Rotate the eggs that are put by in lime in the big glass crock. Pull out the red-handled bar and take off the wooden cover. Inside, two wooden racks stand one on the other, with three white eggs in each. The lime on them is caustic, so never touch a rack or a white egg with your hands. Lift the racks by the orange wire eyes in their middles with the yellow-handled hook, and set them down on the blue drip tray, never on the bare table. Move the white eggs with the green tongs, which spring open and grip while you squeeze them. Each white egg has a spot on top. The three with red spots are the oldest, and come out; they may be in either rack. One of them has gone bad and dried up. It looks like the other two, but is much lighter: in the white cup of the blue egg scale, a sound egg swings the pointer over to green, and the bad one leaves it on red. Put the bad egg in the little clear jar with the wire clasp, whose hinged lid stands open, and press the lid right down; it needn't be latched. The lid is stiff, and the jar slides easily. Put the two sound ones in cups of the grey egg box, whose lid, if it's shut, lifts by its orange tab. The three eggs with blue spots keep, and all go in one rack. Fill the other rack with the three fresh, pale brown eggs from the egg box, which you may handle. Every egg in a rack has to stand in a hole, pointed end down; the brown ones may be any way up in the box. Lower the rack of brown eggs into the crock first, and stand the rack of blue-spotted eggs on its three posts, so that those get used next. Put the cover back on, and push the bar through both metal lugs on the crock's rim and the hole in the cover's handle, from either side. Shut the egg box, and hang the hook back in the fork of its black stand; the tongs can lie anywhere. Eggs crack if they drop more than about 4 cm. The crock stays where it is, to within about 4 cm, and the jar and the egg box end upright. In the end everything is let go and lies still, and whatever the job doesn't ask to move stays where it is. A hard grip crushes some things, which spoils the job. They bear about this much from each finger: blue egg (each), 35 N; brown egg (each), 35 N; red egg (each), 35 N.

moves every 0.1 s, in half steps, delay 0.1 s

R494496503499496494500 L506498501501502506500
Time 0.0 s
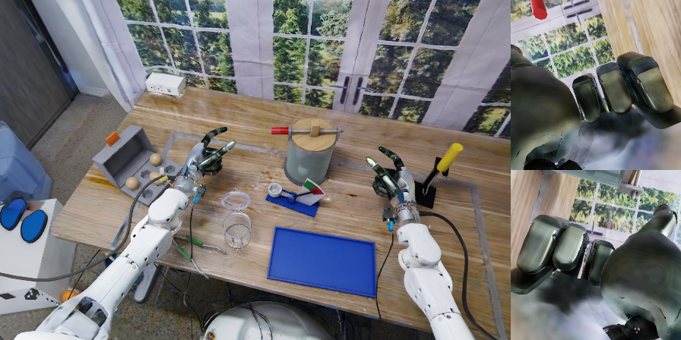C554 R585684395428487568443457430094e593660245 L483682411593484534475542587094e419660276

R489494506500492488500 L511494502502506512500
R478482514499484476494 L522484506505512526493
R470476522500478465494 L532478508507516537493
R466466527500474459494 L539468511510518543492
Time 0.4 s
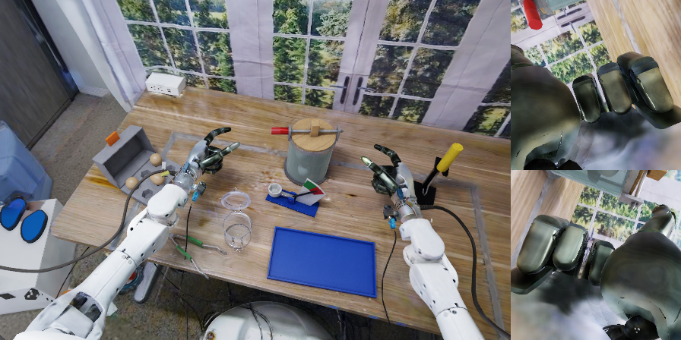C554 R581683396421497562443464426090e596658247 L486683411596497528475538589090e416658278

R463464529500472459500 L543468510511520545495
R463464529498472458494 L543466512511520545493
R463464529498472458500 L545466510511520545495
R461462530500472457495 L547466509511520545493
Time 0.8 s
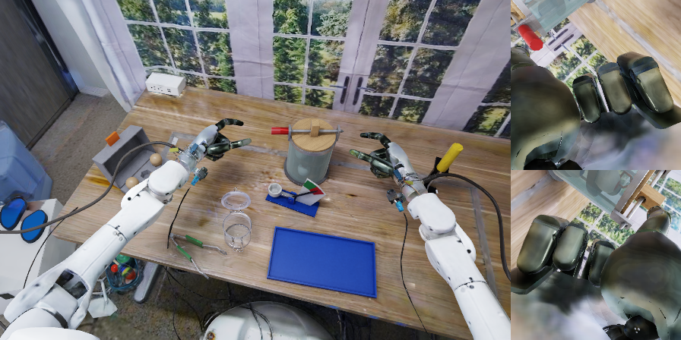C554 R573678401414524544451479416080e603650255 L494679413595528516477524594078e410650286

R461462530500472457500 L547466509511520545495
R461462530500472459494 L545466510511522545493
R463460531500474459495 L545466510511522545494
R463462531500474457494 L545466512511520545493
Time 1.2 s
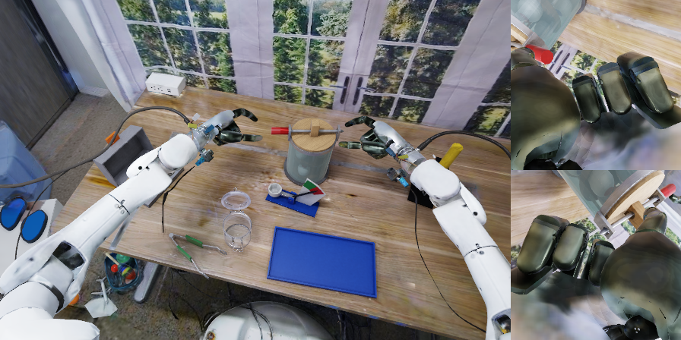C554 R565673406418550526465491407072e607641266 L502675414582557505485512598067e410641296

R461460532500472457500 L547466511511520545495
R459458532500472459494 L547466511510520543493
R455456533500472459500 L549466509510518541495
R457460531501472461495 L536474505507512527500
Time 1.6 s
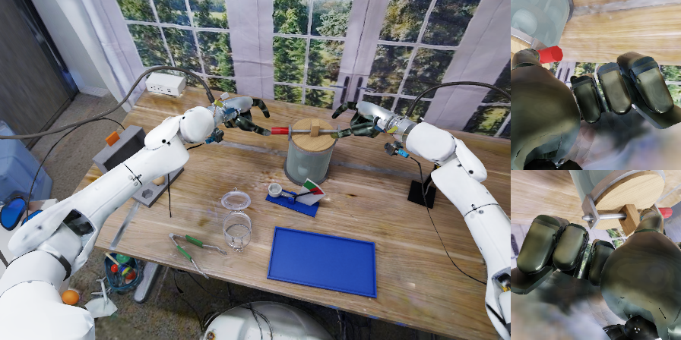C554 R558668411434574510482498402063e605629279 L510671416559581500496503600055e414633307

R459460530501474463500 L525480503503508516500
R470468524501482473500 L509494502502504510500
R479474516501488484500 L503496504
R491490508500496492500
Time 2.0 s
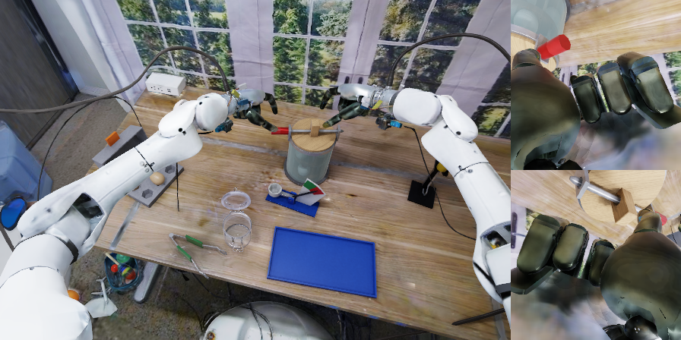C554 R552662415450587502497500400058e600619291 L514668416550586499501500600054e417628313

R496496503
hold
hold
hold
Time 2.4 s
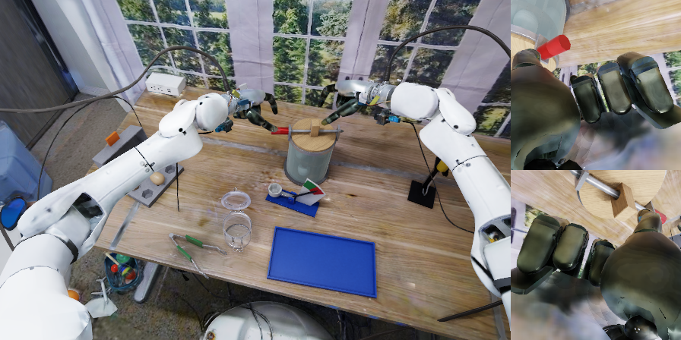C554 R550661416453588501498500400058e599617292 L514668416550587499501500600054e418628313

hold
L508514500
L514526499
L524540496
L527550493
L521544494
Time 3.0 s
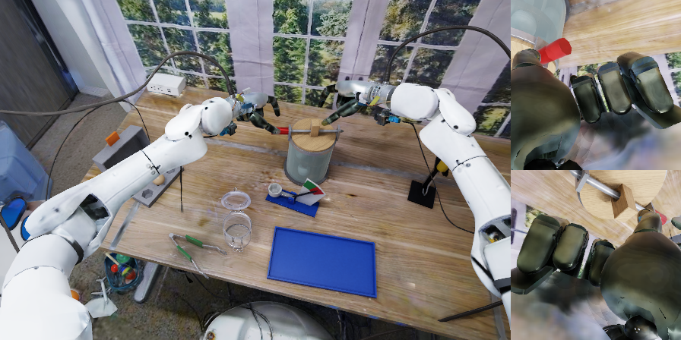C554 R551661416453588501498500400058e599617292 L517672417550587500501499600054e420630313

L515532493
L507516497498500498460
L506508497498500498460
L504506497500500500476
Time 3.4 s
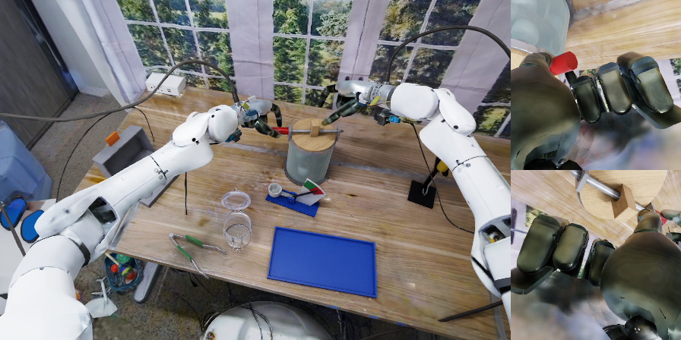C554 R551661416453588501498500400058e599617292 L519677417550587500501500600026e422632313

L504504497500500500483
L504504497500500500483
L502504498500500500483
L502504498
L502504498
L502504498
L502504498
R492514500 L487506496
R484528501 L475508495
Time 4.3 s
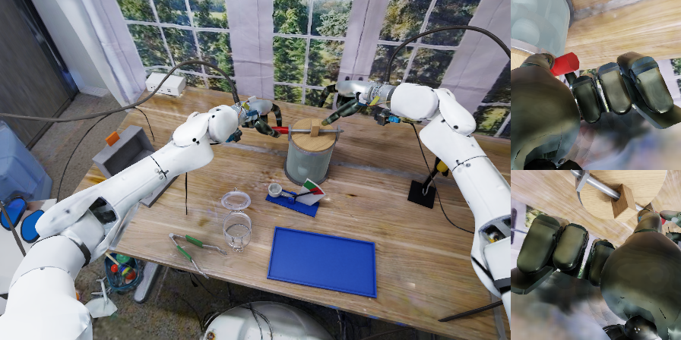C554 R551661416453588501498500400058e599617292 L519677417550587500501500600020e422632313

R475542499498498500500 L436508496
R471548497 L410506497
R475538499 L392506498
R481528497 L392502498
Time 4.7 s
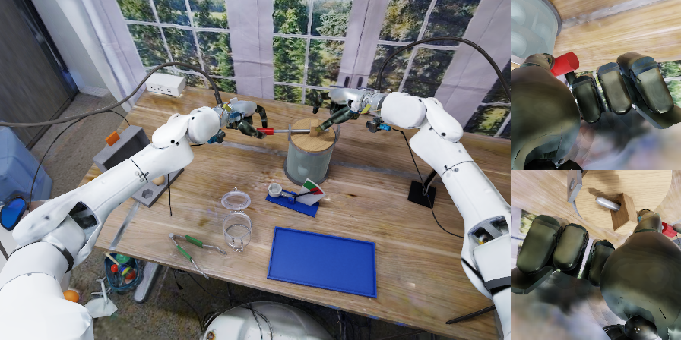C554 R547669416453588501498500400058e596619293 L506678416550587500501500600020e414630309

R489512498500498500460 L392502498
R494504499500498500460 L390502501
R496500501500498500472 L398514501498496500490
R498500498500500500478 L403524502498494500490
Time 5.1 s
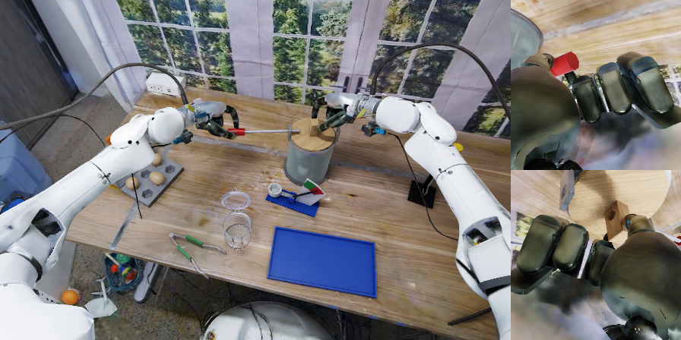C554 R545671416453588500499500400024e595620293 L484679416550587500501500600020e403628303

R498500498500500500478 L437572502498484502490
R498500498500500500478 L461616507499474504490
L489642494496474503490
L490646492496474503490
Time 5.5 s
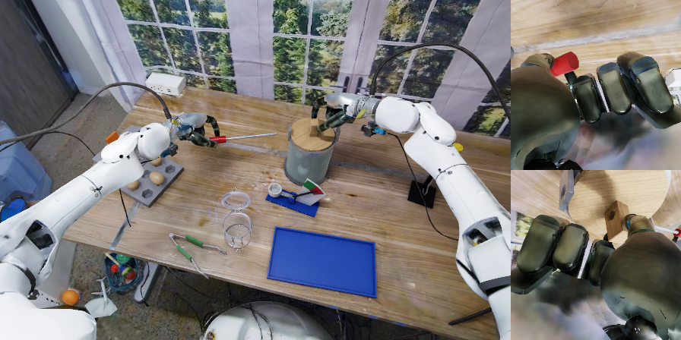C554 R545671416453588501499500400024e595621293 L472694419548588507487499599020e402631299

L489622494496480503490
L495602493498488500490
L498566498
L499544496
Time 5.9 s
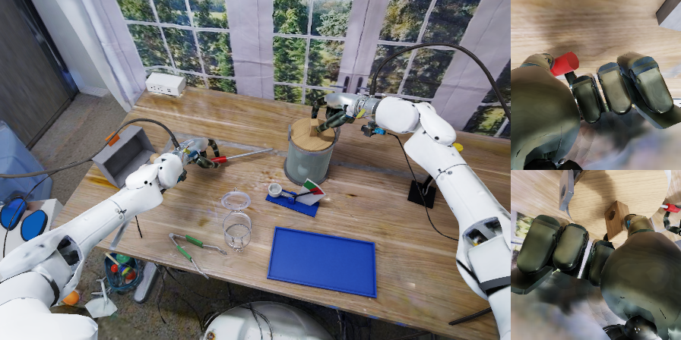C554 R545671416453588501499500400024e595621293 L470716418546588512475500597020e409640298

L500518500
L502508500
L502502500500500500523
L502500500500500500523
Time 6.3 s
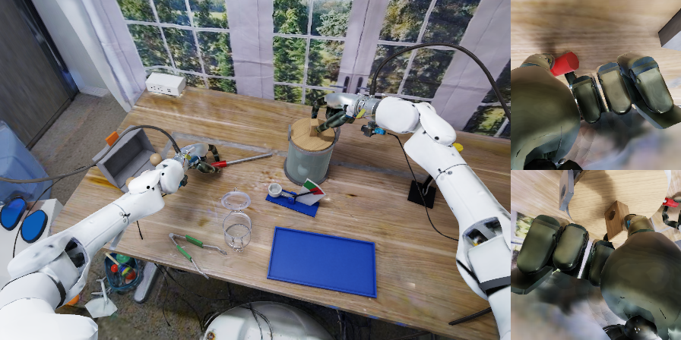C554 R545671416453588501499500400024e595621293 L470720418546588512475500597020e411642298

L502500500498500500516
hold
L504498501
L504496501
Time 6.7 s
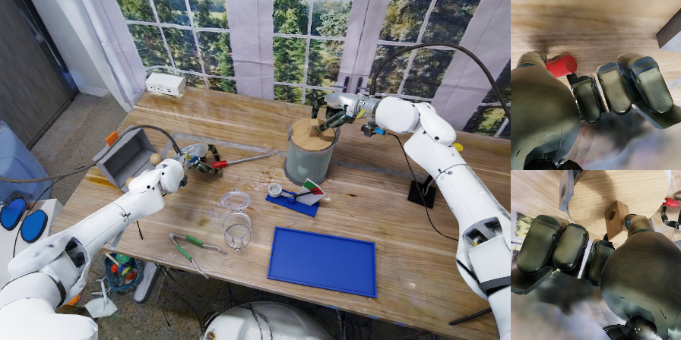C554 R545671416453588501499500400024e595621293 L470721418545589511474501597037e411642298

L504498499
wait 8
R498486500 L496486501
R498474500 L494470499
R502438500 L482446491502504500500
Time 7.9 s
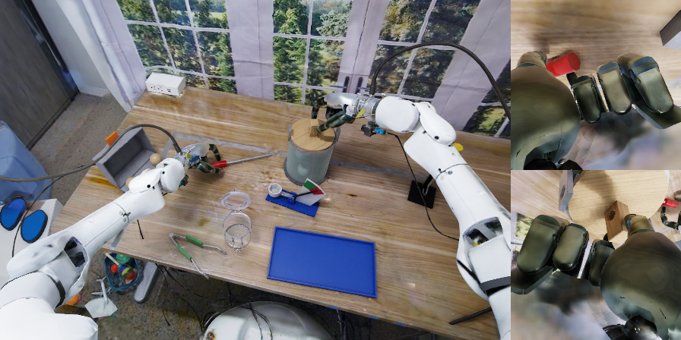C554 R545671416454589500499499400024e596620293 L470719418545588511475501597037e410641297

R504404501 L476430482502506500500
R537396479 L471438453500516502507
R568406452 L476450425500526502507
R603446431 L472472408500530502509
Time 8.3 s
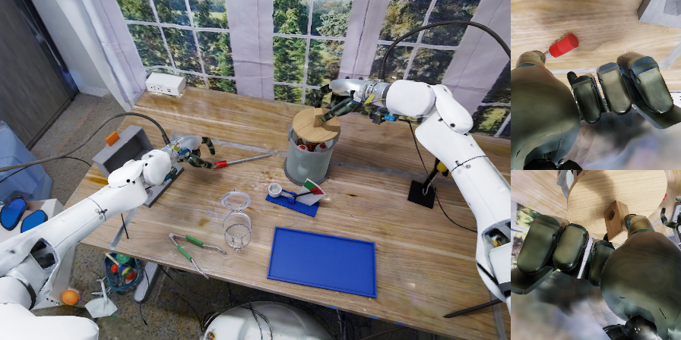C554 R548656411453588499500499400024e602618289 L466706411546588508483500599041e399634293

R609472420 L473480401500530502507
R607504419 L471492400501530504509
R601520424 L471498402501532504507
R578558440 L471504400498532502509
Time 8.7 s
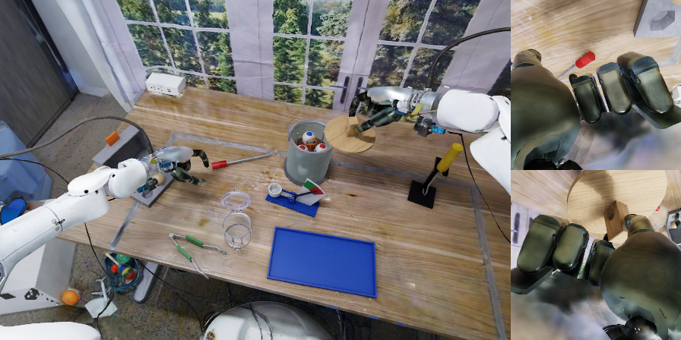C554 R567652395453588500500500400024e617618273 L461702392545589498506499600052e387623284

R563588455 L469504400498530502507
R542618464 L467508400499528504509
R538634472 L469512400499530504506
R532642474 L471522400498530502508e490484478
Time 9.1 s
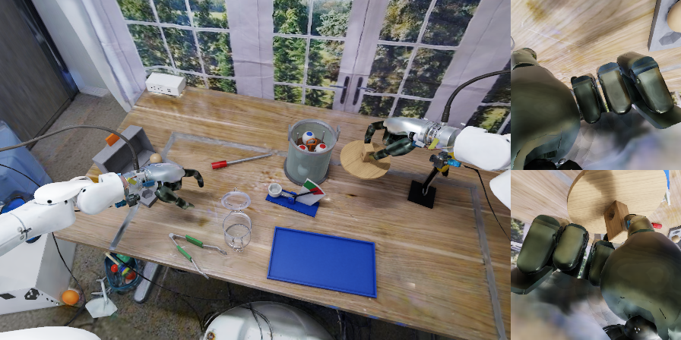C554 R578669387454589501500501400024e621623264 L456701372543590488528499596063e382614278

R528642474 L466530405498530502507e494496481
R524634477 L465538413498528502508
R523628479 L469538422500526502506
R514600489 L480528447500516502505
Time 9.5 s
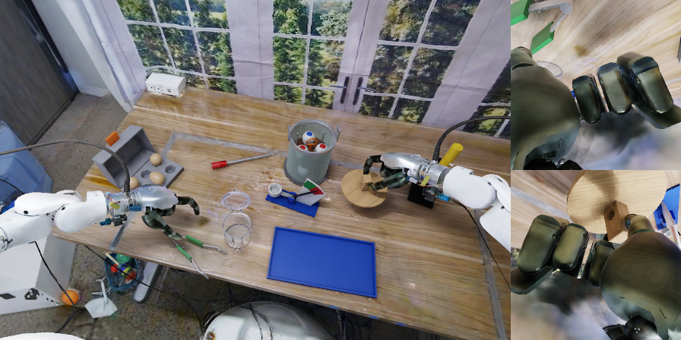C554 R583694382454589501500501400024e618630263 L452706354538590480547500588072e381612275

R507578497 L487520464498510500500
R503542504 L493510483
R501518508 L495506497
R503502507502500500533 Le500514490
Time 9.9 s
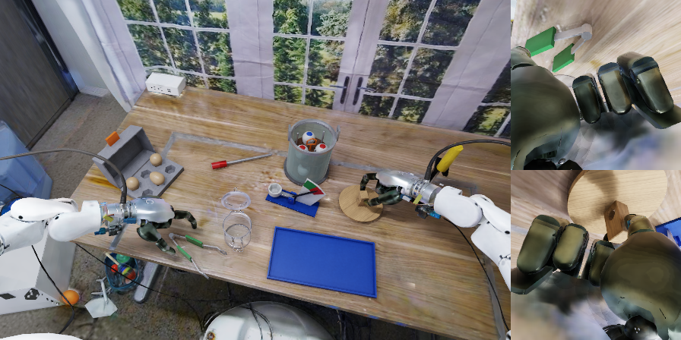C554 R584711380453588500499499400024e612634267 L449710346535590476556500583076e381614275

R503498504500500500533 Le500516488
R503498504500500500524
R503496506502500500505 L496500501
R503496504
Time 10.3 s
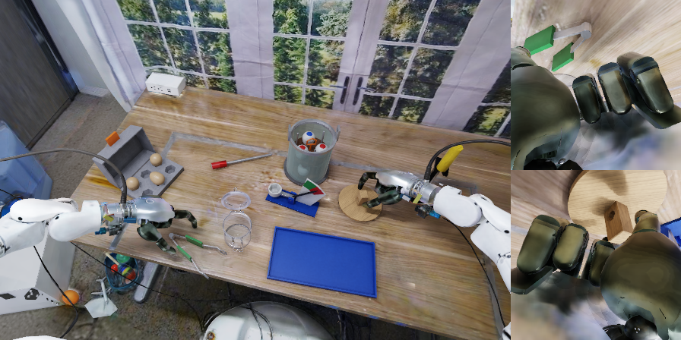C554 R584712380453588500500499400050e611634268 L449710346536590476555500583076e381616274

R503496504
R505498503
R507498503
R505498503
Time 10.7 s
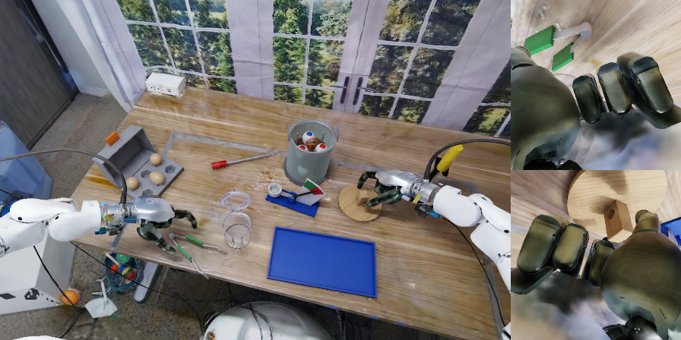C554 R584711380453588500500500400051e611634269 L449710346536590476555500583076e381616274

R505498503
R505498503
R505498503
R503498504
R503498504
R503496504
R503496504
R502498502
R502498502
R504498501
R506498501
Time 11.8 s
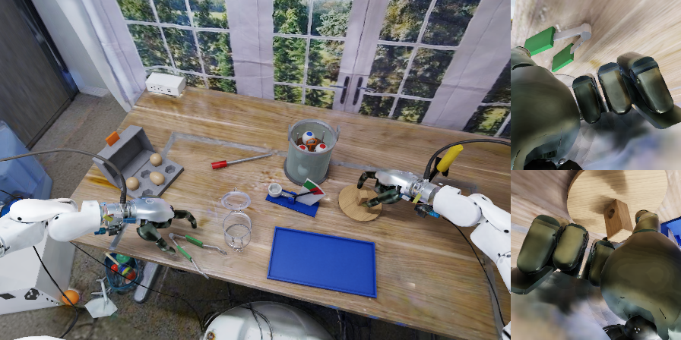C554 R584711381453588500500500400051e611634269 L449710346536590476555500583076e381616274

R506500501
R504500501
R504500501
R504500501
R504500501
R504500501
R504500501
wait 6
R504484501 L506514497
R508470500 L509528494
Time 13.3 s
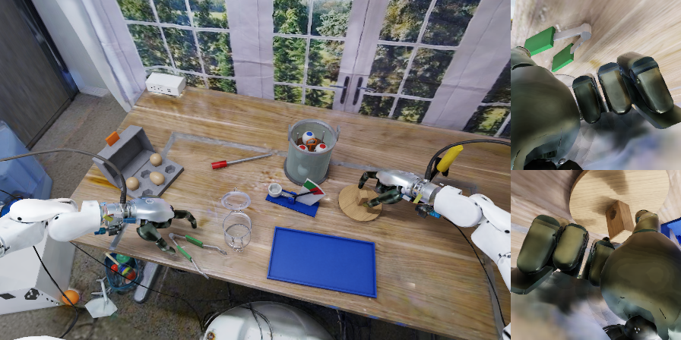C554 R584711381453588500499500400051e611634268 L449710346536590476555500583076e381616274

R520440496500504502500 L517538491
R528420488503508506500 L519542490500498500500
R535414469506516511500 L515534493
R537420450507522517500 L511524492e507536484
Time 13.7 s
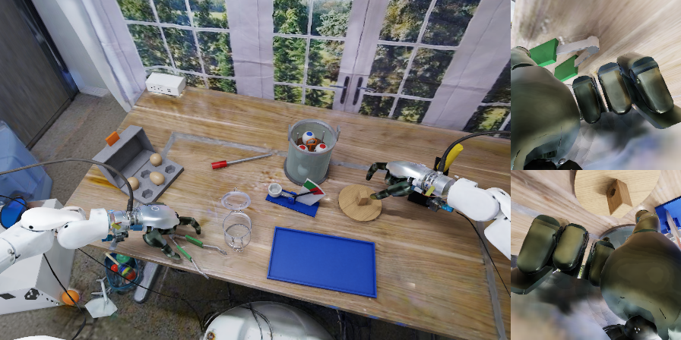C554 R588697380449586504495502400051e618630260 L451718345535591477555500584076e382621273

R538428434508524519500 L506512497500500500460e507530482
R538430432508524519500 L502502502500498498460
R538436434507524517500 L499498504500498500487
R541442437507526517500
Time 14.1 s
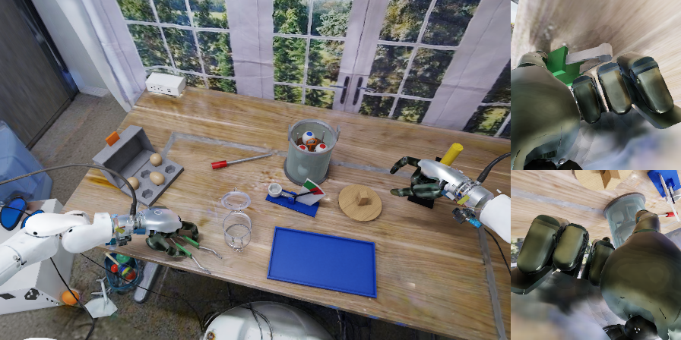C554 R596679370439576522475508403051e628621239 L452720344535591476555501584036e383625271

R553458445505524517500
R562476452505524517500e505446452 Le504516489
R579492467506524519500e497486464 Le506520487
R589506475506524521500 L503498504
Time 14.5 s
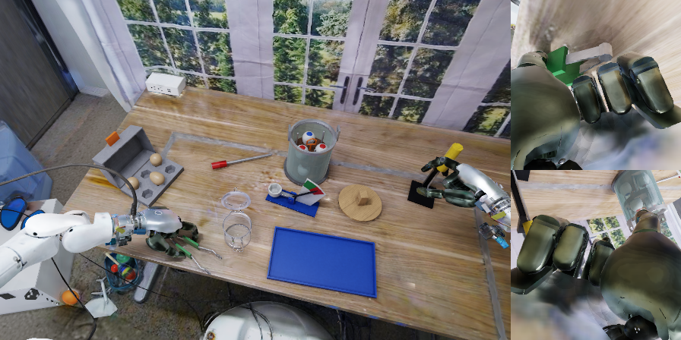C554 R608667363434564539456509411051e631609227 L452720343535591476555501584036e383626270

R599512495506528521500 L501498504
R596510512508528521500
R584504537510526522500e477598496
R576502557510526522500e468606514 Le504516491
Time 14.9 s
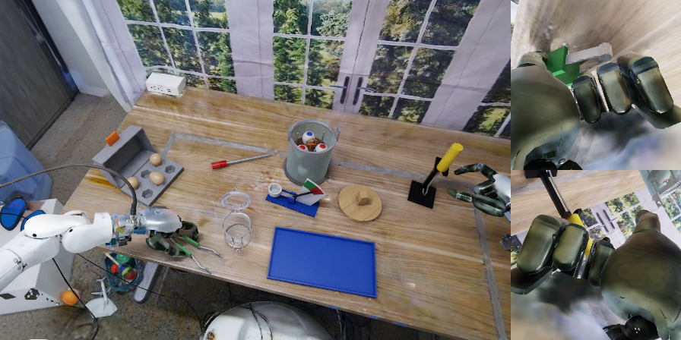C554 R627669363434552554439506421051e629616225 L452720344535591476554501584036e384628269

R569490574515530524500 Le506518489
R561484584514528522500
R537488564509518517500 L497500505
R522492543506510511500
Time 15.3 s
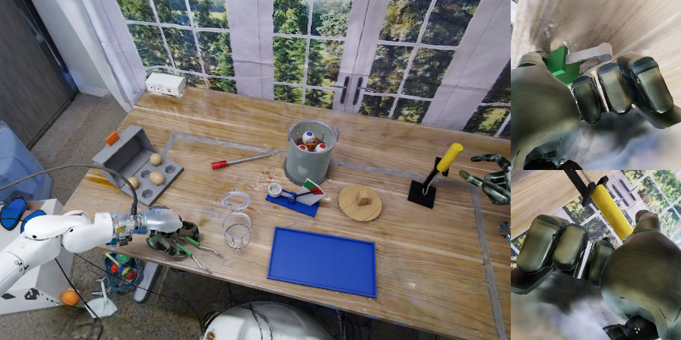C554 R640669376439537570425501434051e623632231 L453720344535591476555501584036e384630268

R512494520503504506500
R501500508
hold
hold
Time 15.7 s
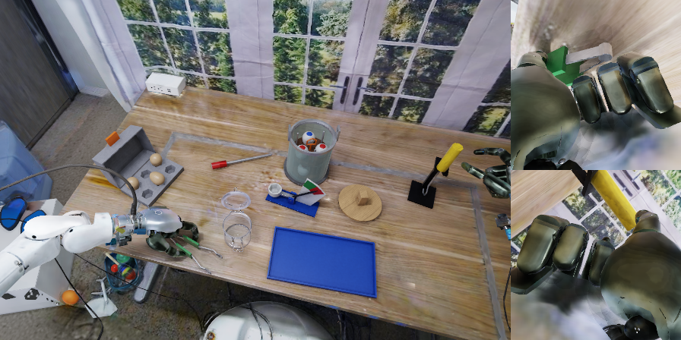C554 R642668380440534572423500436051e622635235 L452720344535591476555501584036e384630268

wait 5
R492504512 L500484500
R484510523 L502468500
R476512535 L500450500503502504500
R473514540 L498442500505502505500
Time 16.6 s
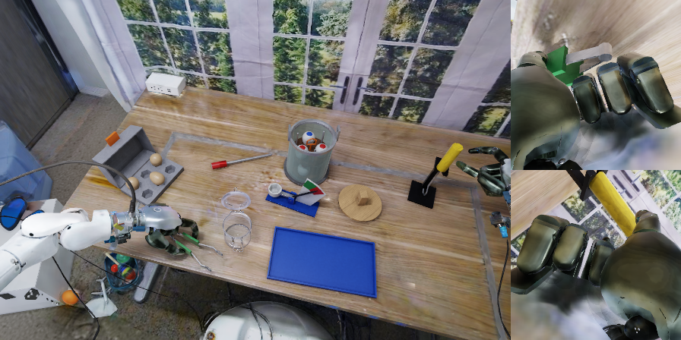C554 R639670383440534572423499436052e621637237 L453716344535591477554501584036e383627267

R476508533 L496448511512502518500e478458472
R484506523 L493460518518500531500e483468463
R494502511502500498460 L497462529528498538500
R499500504500500498460 L497468535531500545500
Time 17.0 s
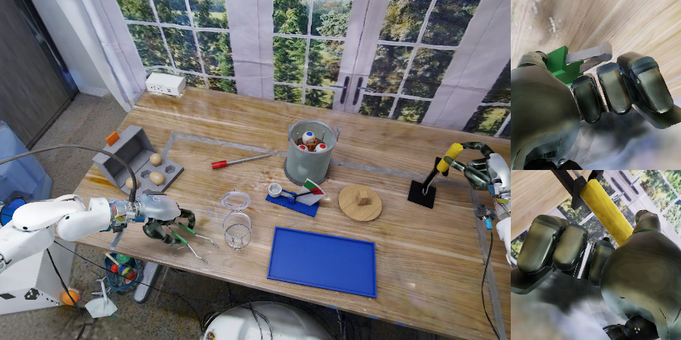C554 R635672388439534572423499436052e618639242 L451708348523596484554501584036e379619263

R502498502500500500473 L499470535532502549500e497512474
R502498500500500500480 L503470536532502549500e503528483
R502498500500500500480 L508466541533500543500
R502498500502500500480 L508464543535502544500
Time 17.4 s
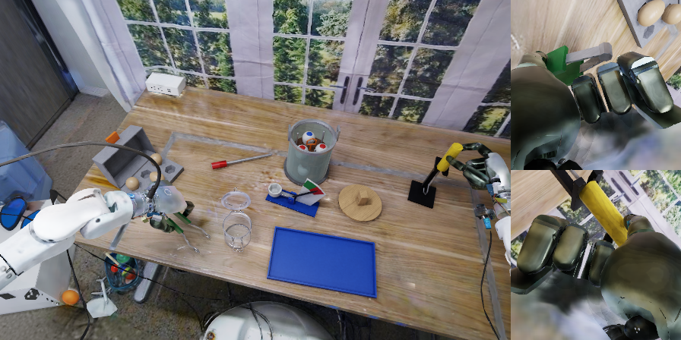C554 R635672389439534572424500436023e618639242 L446703357482598509552502585036e379620259

L505474536531502547500e512520532
L506480531529502547500e522552530
L511480537531500545500
L511478539531500545500
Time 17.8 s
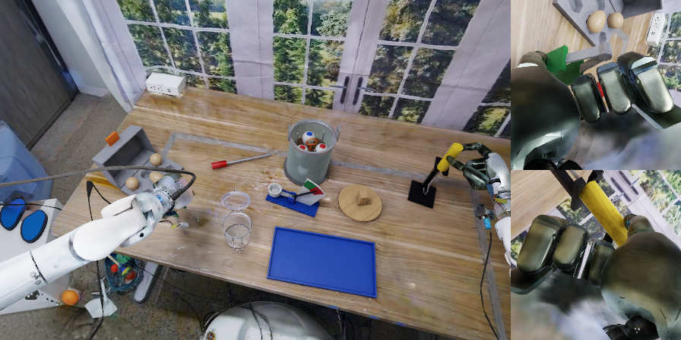C554 R635672389439534572424500435023e618639242 L443698367448579531551500586036e382625265

L511482537529502543505
L509484537529502545505
L499486539529500547500
L501492536527500546500
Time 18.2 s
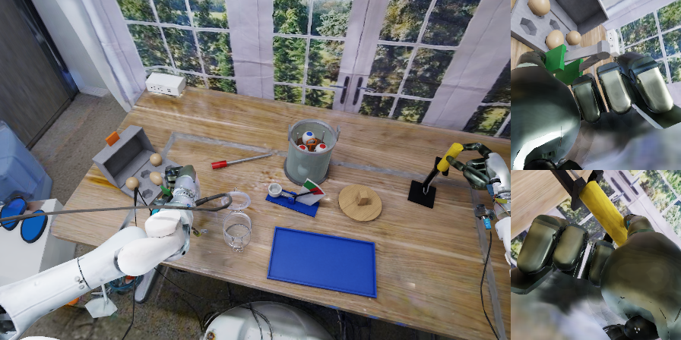C554 R635672389439534572424500435023e618639242 L442692376425546547551497586039e391639271

L495492538527498548500
L493492538527498548500e555552510
L493494536527498546500e552546506
L490498534525498544500
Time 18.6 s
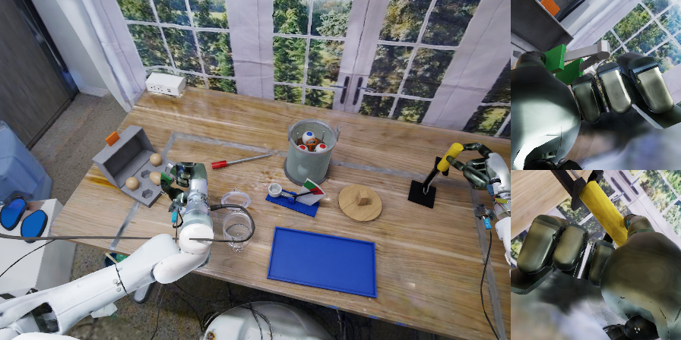C554 R635672389439534572424500435023e618639242 L441687385415506552552496586039e401649274

L492502524516498532500
L495502515510498519500
L498498509506500509500e515512493
Le508510490
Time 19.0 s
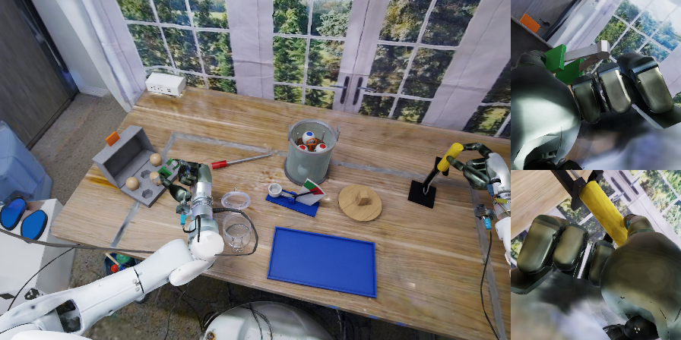C554 R635672389439534572424500435023e618639242 L440686389415483551552496585039e407654276

L495506497
L496504499
hold
hold
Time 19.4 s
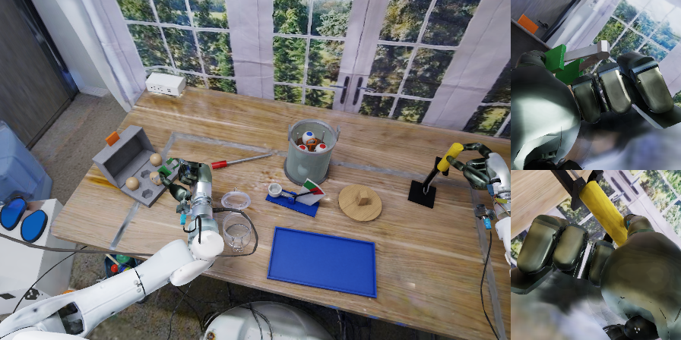C554 R635672389439534572424500435023e618639242 L439686389416482550552496585039e408655275

hold
R500490500 L494512501497498496500
R500478500 L491522504495496495500
R493476485 L485530509495496495500
R486480470 L482536514
R474482450 L480532514e514514489
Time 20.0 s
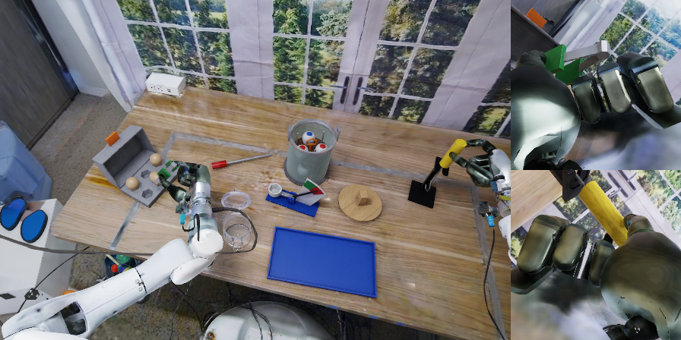C554 R635668388440533573423501436023e619638240 L438690390414486549550497586039e409655275

R466482437 L484526513e514514489
R452460452496490499490 L485524507
R440440473496482499490 L487518507
R433408501498474498490 L495508505498500500460
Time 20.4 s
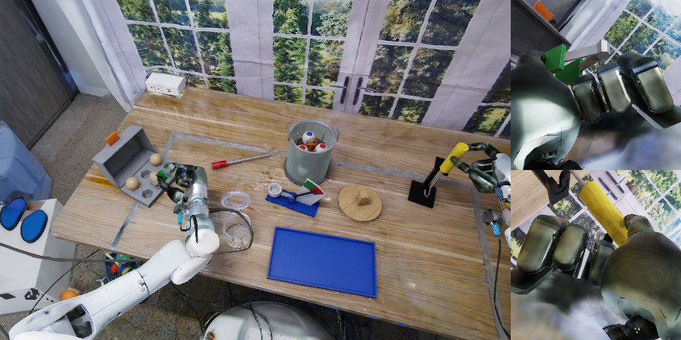C554 R627659379437533570426500433023e625629229 L435697393414486549550497587040e412657274

R428396520500468498490 L498502502498500500460
R427394532502470498490e504492534 L500496502500500500473
R426396537502472498490e500502543 L500496500500500500473
R412416541502476500490 L500488500500500500473
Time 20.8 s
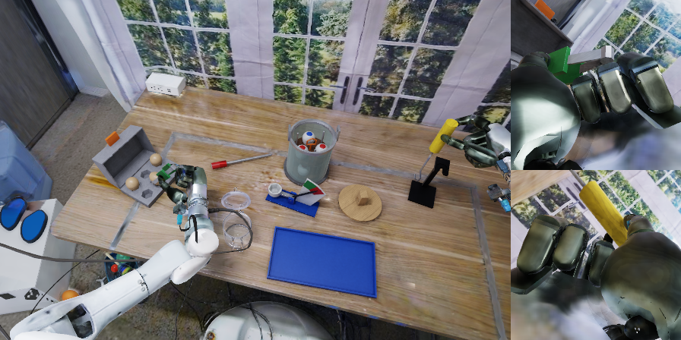C554 R613641382424535555441499419023e627624232 L434697393414486549550498587030e412657274

R405432547504478499490 L500480500
R385462548500480502490 L498474502
R376480552500484502490 L498474500
R367490552500484502490 L498482500
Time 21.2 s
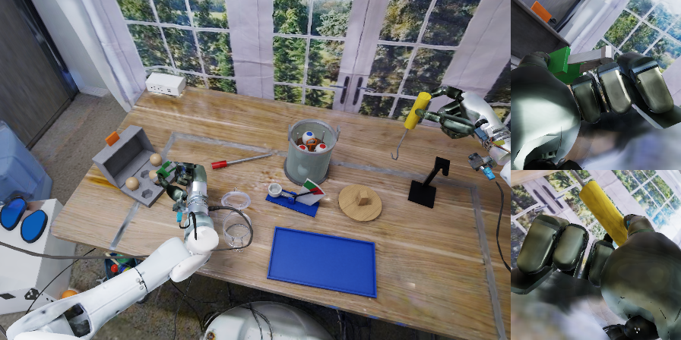C554 R594630391417535544453500412023e625626244 L435694393414487549550498587030e411657274

R365494552500484502490 L498492500e502506489
R365496552500484502490 Le504506489
R365496552500486502490
R371498551498488502490
